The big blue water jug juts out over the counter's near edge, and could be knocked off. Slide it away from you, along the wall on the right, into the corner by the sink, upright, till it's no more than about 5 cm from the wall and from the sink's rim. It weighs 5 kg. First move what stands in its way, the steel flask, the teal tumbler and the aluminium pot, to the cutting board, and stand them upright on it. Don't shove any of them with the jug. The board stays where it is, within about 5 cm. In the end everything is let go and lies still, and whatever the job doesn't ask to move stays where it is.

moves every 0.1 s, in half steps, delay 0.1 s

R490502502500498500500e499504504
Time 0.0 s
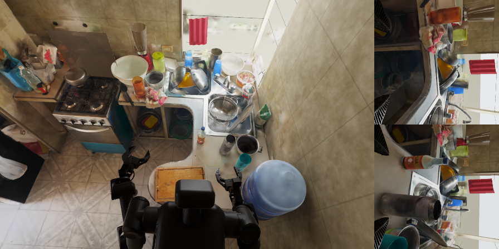C556 R571799376491527596600499510095e580773227 L436802410531527591595499468095e439794270

R466510511498492500500e497514515
R429522521497482503500e495530532
R390526532495472503500e490542549
R358528534492464502500e488552566
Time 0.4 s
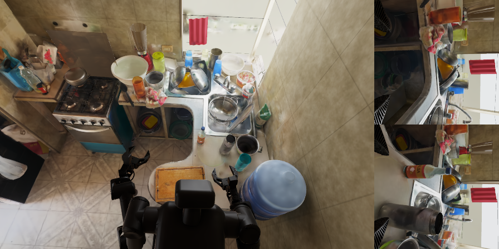C556 R561802378483529594598499518095e580777232 L436802410531527591595499468095e439794270

R332522536494456501500e485558583
R313518532495450497500e484558597
R300514522494444491500e481556614
R297504509495442487500e482548625
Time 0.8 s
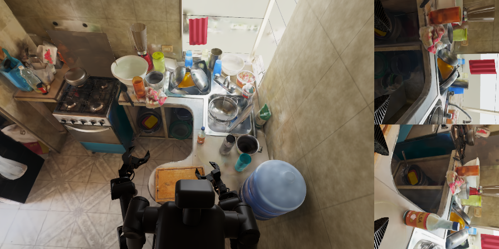C556 R527810383455537581587499549095e577787248 L436802410531527591595499468095e439794270

R309498498496442482500e481538633
R327500486497444476500e481526639
R355502480499448467500e481514641
R384502476500452463500e483502639
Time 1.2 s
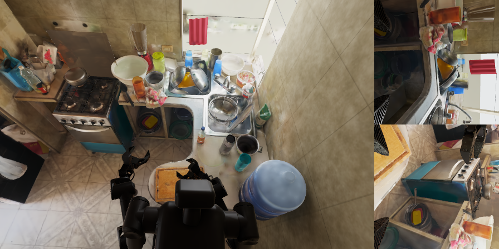C556 R488814379434553553557489582095e573794276 L436802410531527591595499468095e439794270

R416500481504458462500e485490632
R445502489508468459500e487480623
R469504496508476459500e487472611
R484498501509480463500e488468599
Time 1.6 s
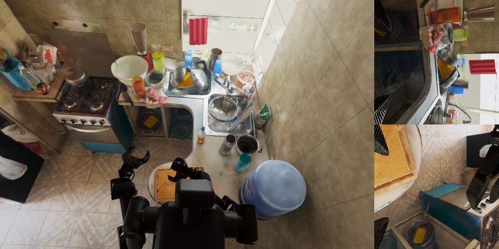C556 R478816376439569540534477591095e571792298 L436802410531527591595499468095e439794270

R498496509510486469500e493468581
R504496511511492475500e495472564
R506496511508496482500e496476548
R503496505504496489500e496484529
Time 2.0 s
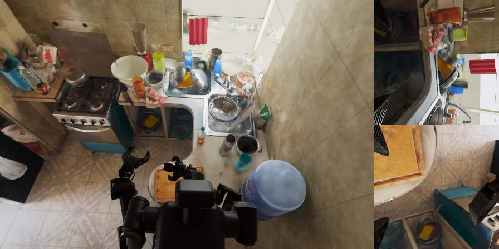C556 R478817377452578540520465592095e569787313 L436802410531527591595499468095e439794270

R501498504503498495500e497494513
hold
hold
hold
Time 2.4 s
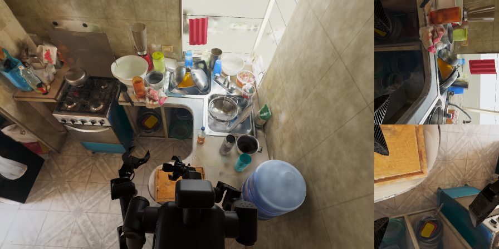C556 R478816378454579541519464591095e569785316 L436802410531527591595499468095e439794270

hold
R495498497500498498500e498496509
R483490489500490498500e499488523
R467480478501478496500e500476539
R459470470504470491500e500462557
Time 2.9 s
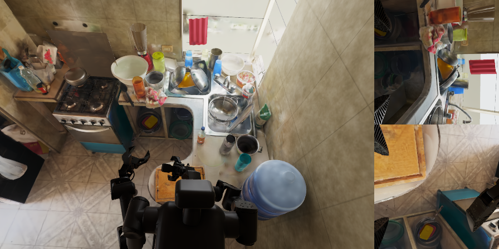C556 R476816376453580538514464592095e569783319 L436802410531527591595499468095e439794270

R461470461505462485500e501446571
R470474455506456478500e501432580
R490484453506454472500e504418585
R517498455507456464500e504402585
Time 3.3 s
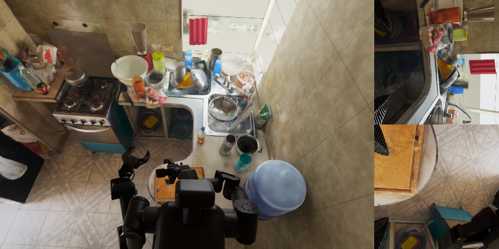C556 R469812366454585526484464592095e569772332 L436802410531527591595499468095e439794270

R552508466509458455500e503388581
R586514482507464447500e503378573
R617514502506472441500e503372563
R638506522507480439500e503368551
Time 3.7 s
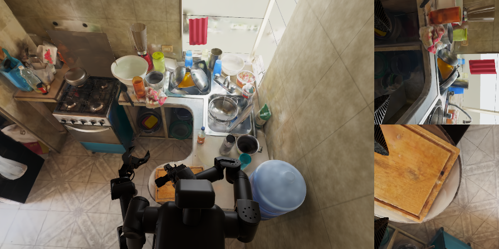C556 R482816358479596517449475582095e570751347 L436802410531527591595499468095e439794270

R652494533508488441500e504370536
R658478540508494443500e503374524
R656466542507502447500e503384514
R642458541506506454500e503398505
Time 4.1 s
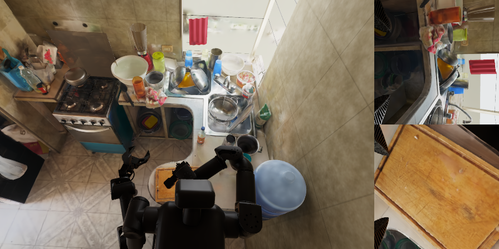C556 R513816362518597519438497578095e570728353 L436802410531527591595499468095e439794270

R620456534506508462500e502416500
R589462526506506472500e502438498
R554474515504504483500e502462498
R523488503501502494500e500484498
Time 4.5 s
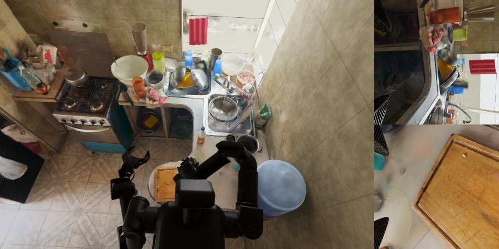C556 R536808369542588521442508581095e571712354 L436802410531527591595499468095e439794270

R505496497
hold
hold
hold
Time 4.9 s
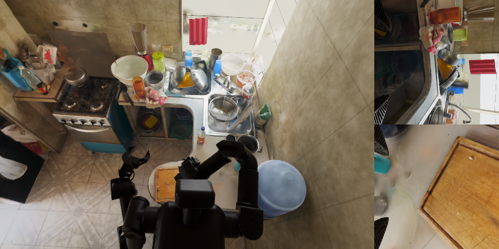C556 R536808368543588520443509582095e573709353 L436802410531527591595499468095e439794270

hold
R521496514502502498500e510490498
R578486549506506491500e541464491
R652472582509512486500e579432477
R708456591512522487500e611408456
R728446574511530494500e629402432
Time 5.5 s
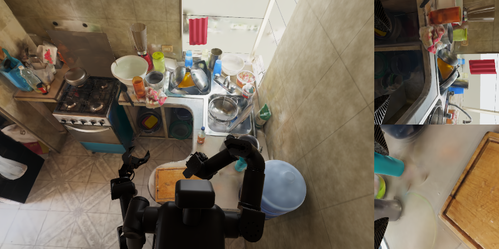C556 R561805381550584521449510585095e585700348 L436802410531527591595499468095e439794270

R714450542509532506500e629410413
R675462514508532517500e617428406
R622472496507528521500e592452415
R569484496507518515500e557474443
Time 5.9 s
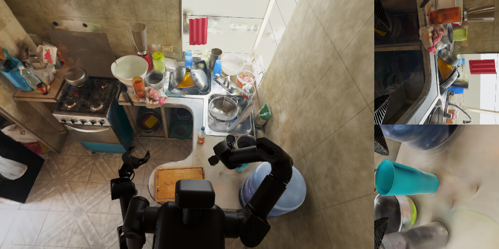C556 R593799385547587515464504593095e604687336 L436802410531527591595499468095e439794270

R531492500506508507500e523490475
R507498496
hold
hold
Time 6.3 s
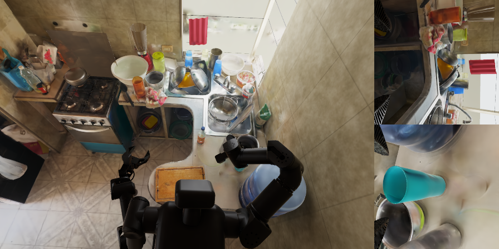C556 R599797385543589515469499595095e610684329 L436802410531527591595499468095e439794270

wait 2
R511518502
R519536504
R529556504
R531562504
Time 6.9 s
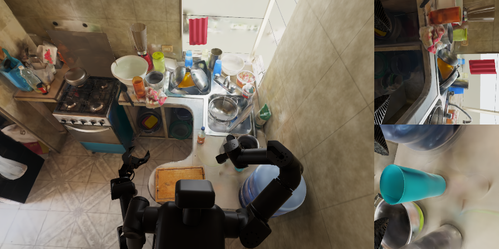C556 R601801386543589516469498595095e611686330 L436802410531527591595499468095e439794270

R527552500
R522544499
R519538504
R519534502
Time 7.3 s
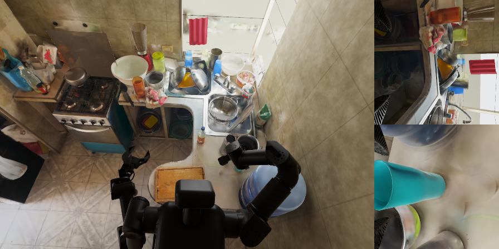C556 R606811386543589515469499595095e612692333 L436802410531527591595499468095e439794270

R515528501
R513522501
R511518502
R511516502
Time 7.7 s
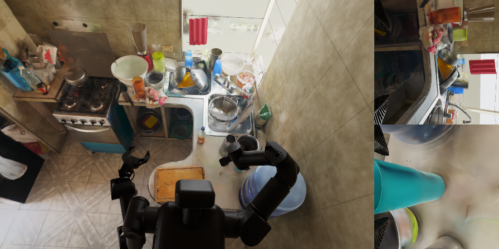C556 R609816387543589515469499595095e612696334 L436802410531527591595499468095e439794270

R508514500
R508514500
R509514502
R507510503
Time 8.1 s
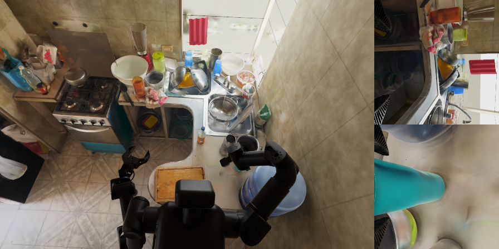C556 R610819387543589515469499595095e612697334 L436802410531527591595499468095e439794270

R504506501
hold
hold
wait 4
R500500500500500500460
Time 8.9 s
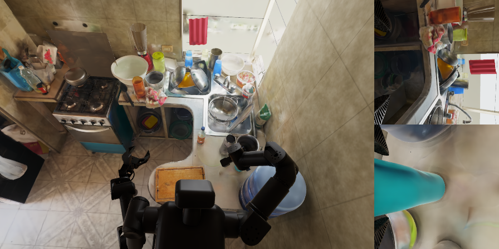C556 R611820387543589515469499595095e613698335 L436802410531527591595499468095e439794270

R500500500500500500460
R500500500500500500460
R500500500498500500460
R500500500498500500460
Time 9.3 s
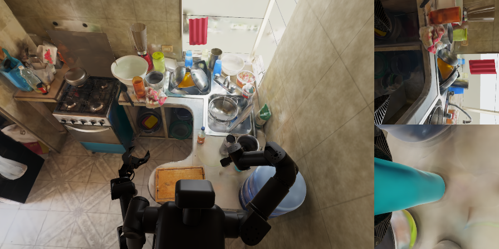C556 R611820387543589515469499595079e612698335 L436802410531527591595499468095e439794270

R500500500500500498460
R500488498
R500476498
R500456500
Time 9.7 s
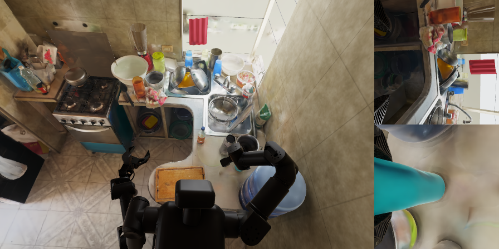C556 R611819387544589515469500595079e612697334 L436802410531527591595499468095e439794270

R500444500
R500442502
R501444504
R500466502
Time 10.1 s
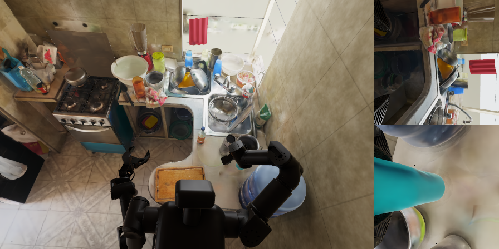C556 R610809387544589514469500595079e613691331 L436802410531527591595499468095e439794270

R500486502
R501498496
hold
hold
hold
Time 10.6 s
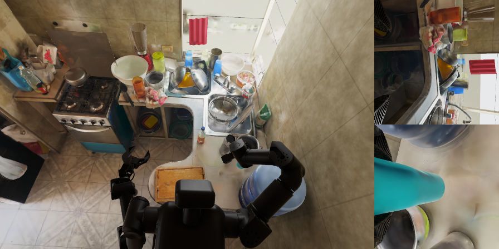C556 R611806387544589515469499595079e613689329 L436802410531527591595499468095e439794270

hold
R478500492500490500490
R458500486500480500490
R439498482500472502490
R433496482500470500490
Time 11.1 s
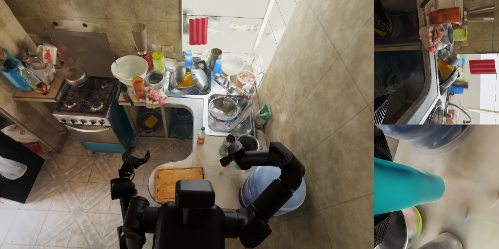C556 R605806385542589518461500592079e613687329 L436802410531527591595499468095e439794270

R448498487502476500490
R444498487502474500490
R435498483502470500490
R440498486500474502490
